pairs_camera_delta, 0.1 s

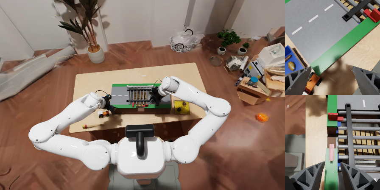R 64 49 1228, -48 45 75, 1 -86 51, 28. L -231 83 1239, 29 17 94, 75 56 -34, 62. Camera 1273, -2 -52 -86

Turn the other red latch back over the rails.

R: position x=-6 y=+8 z=+10 rotation rx=-0.5 ry=-0.1 rz=-0.1 grip=+1 | L: position x=-29 y=+5 z=+8 rotation rx=-0.4 ry=+1.7 rz=+3.6 grip=+1
